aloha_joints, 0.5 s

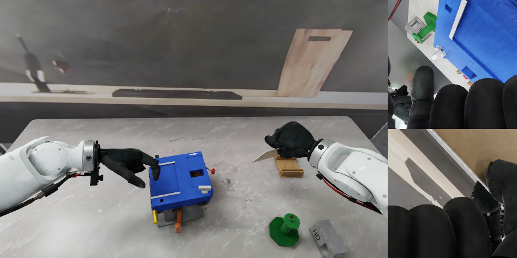R joints -62 -23 42 -96 -58 -7 -8, 525 -269 193, 20 30 -93, -89 -34 -30, 0, tips 12 -142 177, 15 -144 174, 2 -129 114, 45 -151 89, 21 -128 75. L joints 44 -34 -24 -81 -17 -39 -32, 395 112 212, -68 -68 -27, 73 -60 -32, 30, tips -25 141 205, -24 170 193, -16 130 115, -2 131 104, 11 127 98. Camera 86 -10 711, 72 0 -70, 1 -100 1
[0.765, -0.599, -0.421, -1.419, -0.293, -0.676, -0.558, 0.31, -0.025, 0.141, 0.205, -0.024, 0.170, 0.193, -0.016, 0.130, 0.115, -0.002, 0.131, 0.104, 0.011, 0.127, 0.098, -1.088, -0.407, 0.740, -1.674, -1.012, -0.128, -0.134, 0.00, 0.012, -0.142, 0.177, 0.015, -0.144, 0.174, 0.002, -0.129, 0.114, 0.045, -0.151, 0.089, 0.021, -0.128, 0.075]

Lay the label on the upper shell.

[0.676, -0.692, -0.374, -1.207, -0.794, -0.154, -0.982, 0.33, -0.025, 0.141, 0.205, -0.024, 0.170, 0.193, -0.016, 0.130, 0.115, -0.002, 0.131, 0.104, 0.011, 0.127, 0.097, -1.111, -0.498, 0.729, -1.723, -1.146, -0.210, -0.624, 0.00, 0.011, -0.141, 0.177, 0.015, -0.145, 0.175, 0.002, -0.129, 0.114, 0.045, -0.151, 0.089, 0.021, -0.128, 0.075]
